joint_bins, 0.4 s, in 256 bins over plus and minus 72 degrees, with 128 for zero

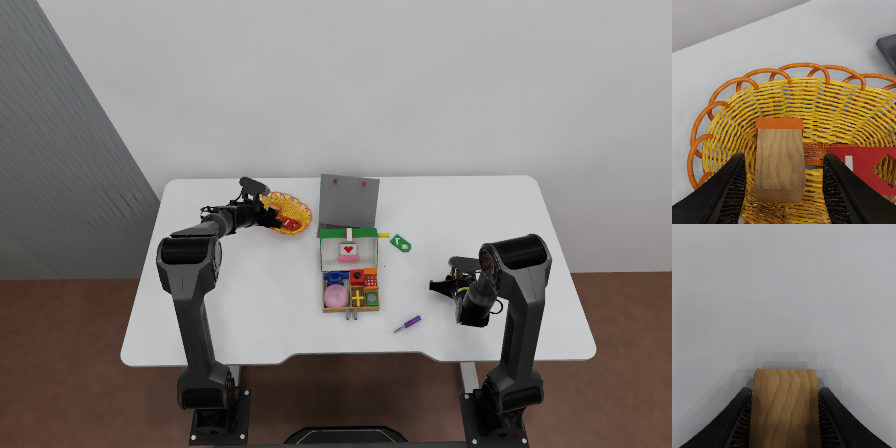R joints 15 115 -19 23 -50 1, 321 -282 15, 70 -10 -71, -14 -99 1, 30. L joints 2 120 -70 -88 21 106, 508 238 70, 64 -31 -70, -44 -90 0, 42. Camera -156 42 1027, 54 0 -84, 1 -100 0

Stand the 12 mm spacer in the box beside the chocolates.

128 128 127 128 128 128 45 128 128 128 128 128 128 110
